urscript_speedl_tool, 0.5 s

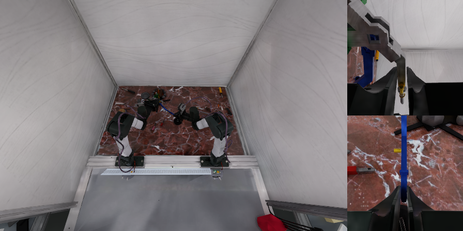R 24 892 540, -84 23 49, 50 -2 87, 8. L -111 791 611, 35 -3 94, -4 -100 -1, 10. Camera 964, 1 86 51, 100 -1 0

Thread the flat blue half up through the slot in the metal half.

speedl(in_tool([-0.004, -0.002, -0.019, 0.02, 0.01, -0.01]), a=5) # right
rq_move(255) # right
speedl(in_tool([0.000, 0.000, 0.000, 0.00, 0.00, 0.00]), a=5) # left
rq_move(255) # left
